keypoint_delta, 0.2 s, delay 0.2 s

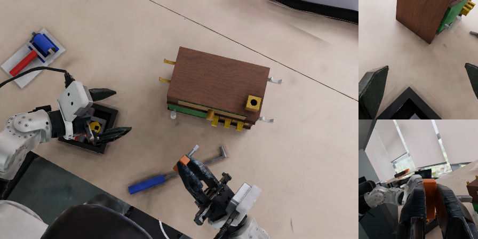R 11 661 56, -63 -30 72, 61 38 69, 13. L -119 780 170, 87 39 28, 41 -27 -87, 82. Camera 832, 0 98 19, 100 0 0

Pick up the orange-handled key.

R489508494543471520527465501 L500500500500499500500500500
